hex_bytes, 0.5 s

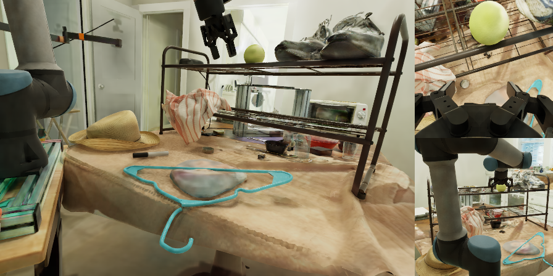R 42 -98 681, 39 90 21, 46 0 -89, 85. Camera 232, 2 23 97, 100 -8 0

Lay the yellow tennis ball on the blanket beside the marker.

8F782C6E57FB84D7FE003
